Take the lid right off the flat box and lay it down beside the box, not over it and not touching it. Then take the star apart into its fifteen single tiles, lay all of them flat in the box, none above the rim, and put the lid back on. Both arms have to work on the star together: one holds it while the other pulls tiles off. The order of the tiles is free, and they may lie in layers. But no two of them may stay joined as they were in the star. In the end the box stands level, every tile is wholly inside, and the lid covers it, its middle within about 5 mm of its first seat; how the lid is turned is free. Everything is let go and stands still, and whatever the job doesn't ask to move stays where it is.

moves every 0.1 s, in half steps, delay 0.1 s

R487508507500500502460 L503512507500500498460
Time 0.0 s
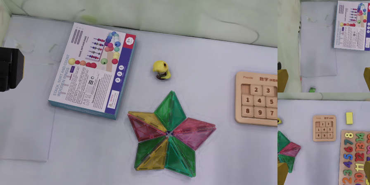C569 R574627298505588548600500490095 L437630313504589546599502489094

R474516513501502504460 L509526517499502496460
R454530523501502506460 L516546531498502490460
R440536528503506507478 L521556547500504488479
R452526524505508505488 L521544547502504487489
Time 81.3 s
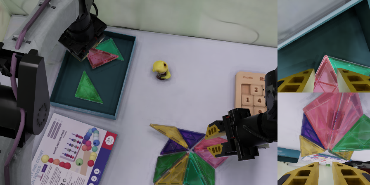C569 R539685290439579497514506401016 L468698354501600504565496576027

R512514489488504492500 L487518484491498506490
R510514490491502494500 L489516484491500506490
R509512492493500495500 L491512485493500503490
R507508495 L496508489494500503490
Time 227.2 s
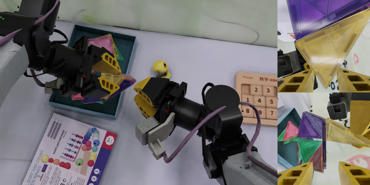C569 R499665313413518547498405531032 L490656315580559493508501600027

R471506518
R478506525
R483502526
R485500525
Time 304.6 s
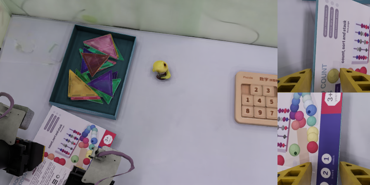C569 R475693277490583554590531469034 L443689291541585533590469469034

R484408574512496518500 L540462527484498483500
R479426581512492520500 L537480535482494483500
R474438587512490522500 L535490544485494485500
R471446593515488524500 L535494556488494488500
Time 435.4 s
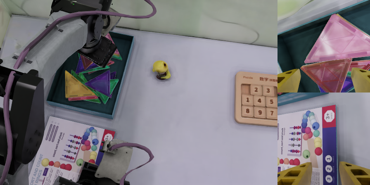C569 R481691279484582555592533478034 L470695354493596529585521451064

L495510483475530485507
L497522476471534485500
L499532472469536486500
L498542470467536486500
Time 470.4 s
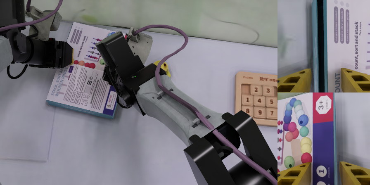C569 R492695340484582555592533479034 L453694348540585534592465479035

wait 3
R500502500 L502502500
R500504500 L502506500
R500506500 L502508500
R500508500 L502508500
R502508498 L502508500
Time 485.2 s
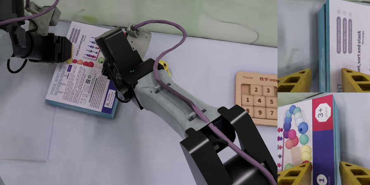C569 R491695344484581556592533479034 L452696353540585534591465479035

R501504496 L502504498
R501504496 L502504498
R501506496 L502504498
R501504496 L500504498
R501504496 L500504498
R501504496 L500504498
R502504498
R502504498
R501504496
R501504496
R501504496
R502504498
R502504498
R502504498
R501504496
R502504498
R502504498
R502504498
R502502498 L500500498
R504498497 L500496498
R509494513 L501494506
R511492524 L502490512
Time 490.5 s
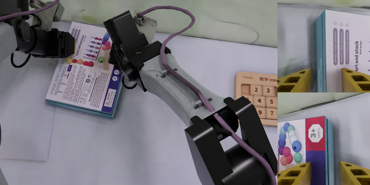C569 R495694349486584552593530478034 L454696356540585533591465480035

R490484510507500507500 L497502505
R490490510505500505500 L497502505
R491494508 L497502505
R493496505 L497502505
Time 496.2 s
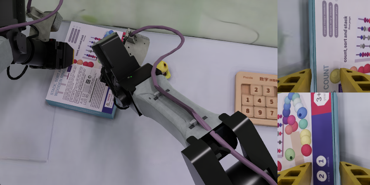C569 R490695339484583554592532478034 L454693347540585533591465480035

R497490507 L503496504
R498496502 L502496502
L502496502
L502496502
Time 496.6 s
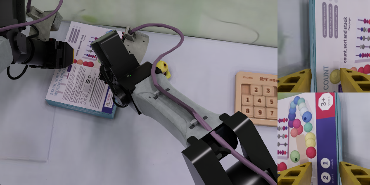C569 R489693340484582555592533478034 L454693347540585533591465480035

L502496502
hold
hold
hold
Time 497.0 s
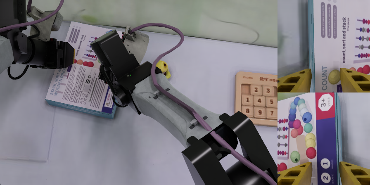C569 R489693340484582555592533478033 L455693347540585533591465480035

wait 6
R490496500501496504500 L508498498500500498500
R478490502503494506500 L517498495497502496500
R468484504504492509500 L524498489497506494500
R456478504507490515500 L532498486496508491500
R456474504507490515500 L532492486496508489500
R458468506507490515500 L530488488496508489500
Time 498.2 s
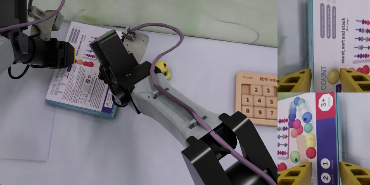C569 R489693340485582555592532478034 L455693347539586534592466480035

R457454508507490515500 L531474490496508489500
R457440508507490515500 L531462492496508489500
R457432508507490515500 L531452490496508489500
R458428506507490515500 L532450486496508489500
R458438482507490515500 L527466460494508489500
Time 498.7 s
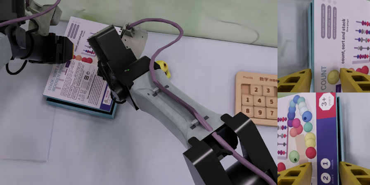C569 R489690341485583554592531478034 L454688349539585535592466480035

R457448459509492517500 L523484439491508487500
R456448441509492517500 L519494421489508488500
R455442437510492518500 L515504411488508488500
R454438442512494522500 L511506410488508488500
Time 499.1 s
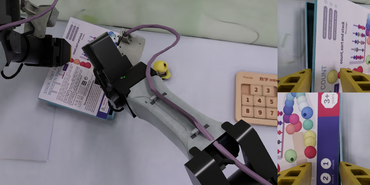C569 R488689334487584552593528478034 L454683343539585537592467480035

R454440442514496522500 L511510408488508488500
R453444436514496522500 L509514400487508486500
R453446436515498524500 L508514396489508486500
R454448432515498524500 L510512392489510486500
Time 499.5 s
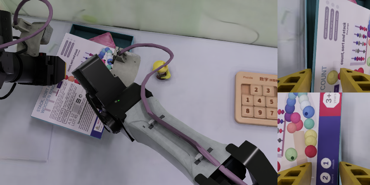C569 R485688320486585551594528479034 L451682330537585536593467481035

R456448431515500524500 L511510392489510486500
R458448431515502524500 L511510392489510484500
R460452430513502524500 L511512390489510484500
R462456430513504524500 L515512387488512482500
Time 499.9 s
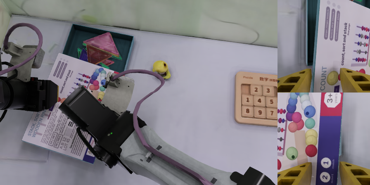C569 R482687308485584552594529481034 L449682318536585537593469482035

R466458429511504524500 L517512387488512482500
R468460431510504522500 L519512388486512480500
R469462433508506521500 L521514390486512478500
R470472439508506521500 L524522393484512479500
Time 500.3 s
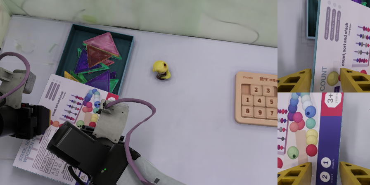C569 R479686293483583553593531481034 L445682303535585539594470481035

R472484442508506521500 L526532395484512479500
R476500450508506521500 L530546402483512477500
R475510456508508521500 L531556408483512477500
R474514472509508523500 L533560426485510476500
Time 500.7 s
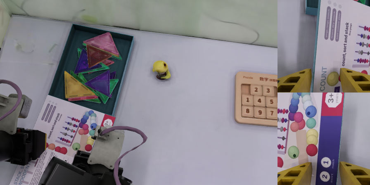C569 R478689283484584552594530481034 L444686293535586537594470481035

R473518487509508523500 L532558443490510478500
R472516503510506522500 L533546461491510477500
R471514510510506520500 L533536471494508479500
R474510513510504518500 L533528481496508478500
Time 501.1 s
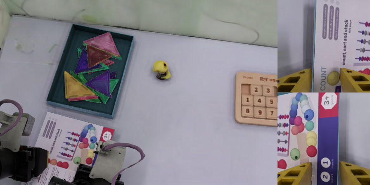C569 R478696278484583553593531479034 L444695287536587534593469481035

R478508512507504517500 L531528482496506480500
R484506511507502515500 L528522484494506481500
R489504508507502513500 L524518485495504483500
R497502507506502509500 L520514488495504485500
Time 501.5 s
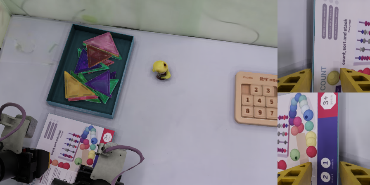C569 R478699278484583554592532479034 L444698287536587534593470480035

R503504507505502505500 L516512489497502486500
R511506506504502501500 L511510492497502486500
R519508504504504497500 L505508495498502488500
R527506503 L500506500496502491500
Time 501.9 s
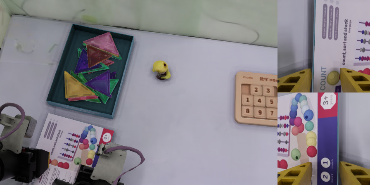C569 R477699278482582554592534479034 L443699287536586535593469480035

R531504502 L495500507498504492500
R527486503 L493482507498504492500
R518464507 L496464509500504492500
R520444506 L504448501500504492500
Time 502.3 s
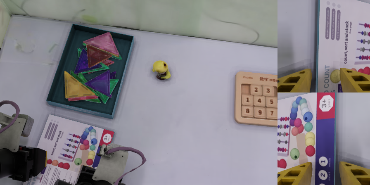C569 R479700278484583554592532478034 L441697289536586535593469480035

R518428509 L516444489498504490500
R520442506 L519460482496502489500
R522466506 L519480480493502487500
R521486504 L519498482489502488500
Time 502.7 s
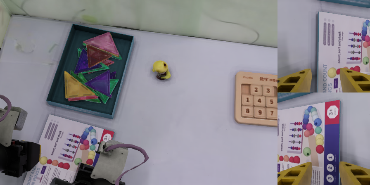C569 R478692278482582555592534479034 L440690290535586537593471479035

R521492504 L516500487491502487500
R517490505 L513500491494502489500
R515490505 L511500494496502491500
R513488506 L509498496497502493500
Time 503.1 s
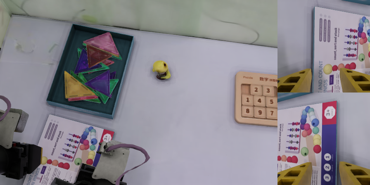C569 R479692278484582554592532479034 L442690288538586535592468479035

R511492504 L504498499
R509498504
R506504501
R506506499
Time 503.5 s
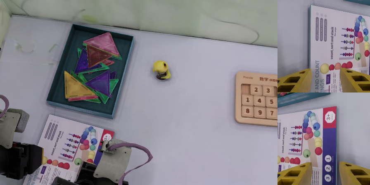C569 R480690279484581556592533478034 L442690288540585533591465479035

R506506497
R504506497
hold
hold
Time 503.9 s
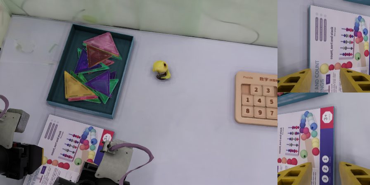C569 R481690279485582556592532478034 L442690288540585534591465479035

hold
L501500514501504504518
L504500530502506508518
L509498557503512516509
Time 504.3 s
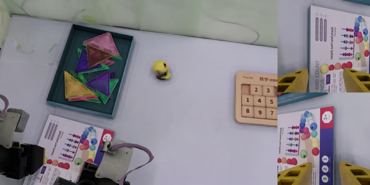C569 R481690279485582556592532478034 L443690288541585533591465478047

L511498579504516522500
L501500567504508520500
L500500573507506523500
L505500577507508525500
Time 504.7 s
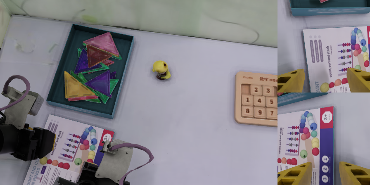C569 R481690279485582556592532478034 L446689298539587529590471467052

L513498589508512529500
L514496595508512529500
L516496595508512531500
L518498594508512531500
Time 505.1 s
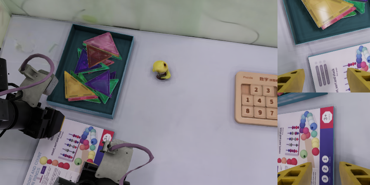C569 R481690279485582556592532478034 L450689310533590527588480457052

L509500568507506525500
L512500563507508525500
L517500566507510525500
L530498580508514529500
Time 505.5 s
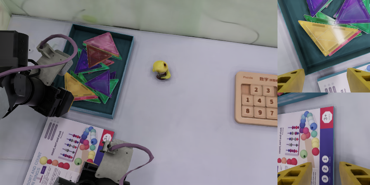C569 R481690279485582556592532478034 L454688321526593527586490450052

L521502557505510524500
L521502555505510524500
L525504556503512526500
L536502570504518530500
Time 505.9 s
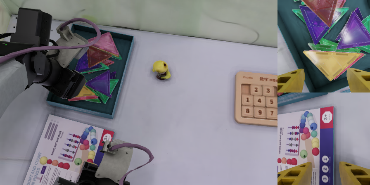C569 R481690279485582556592532478034 L460687332520594527582499443052

L528504550505514526500
L525506544503514526500
L525508544501514528500
L531508555503514528500
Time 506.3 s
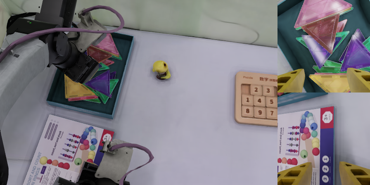C569 R481690279485582556592533478034 L467686343513595528575508435052

L526510538503512524500
L519512523502510522500
L512514520500508520500
L517514523502508520500
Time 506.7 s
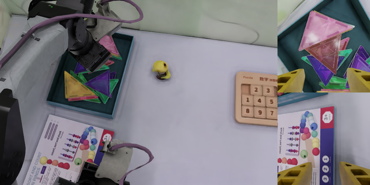C569 R481690279485582556592533478034 L472686348509595528570514430052

L516514521501506518500
L513514516501506516500
L506510509501504514500
L503512507500502512500
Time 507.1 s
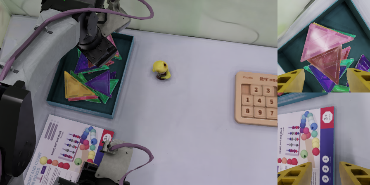C569 R481690279485582556592533478034 L475687352506596529566518427052

L505516507500502512500
L508520511503504514500
L510522510503504514500
L508520509502504512500
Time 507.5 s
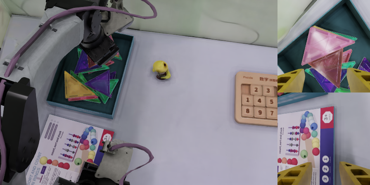C569 R481690279485582556592533478033 L476689352504596528565519426052

L506514511504502509500
L502508510504500509500
L502506508504500509500
L502506508503500507500
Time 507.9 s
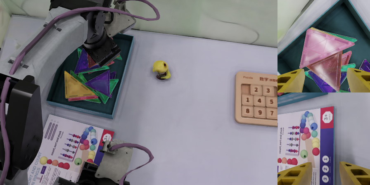C569 R481690279485582556592532478034 L477689353503596528564519425052

L501510504503500507500
L501510504501500506500
L501506504
L499504504
